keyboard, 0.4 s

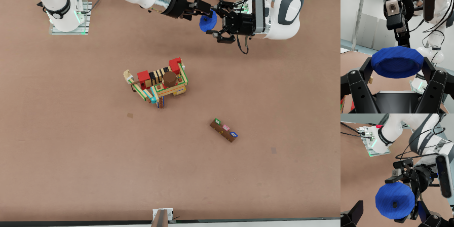R 117 631 565, 74 64 23, 66 -62 -42, 88. L 140 650 563, -98 -20 -7, -1 -28 96, 76. Camera 1050, 1 95 32, 100 -2 0

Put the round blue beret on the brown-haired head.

R> d9 f8 w3 k1 L> f1 w1 x40
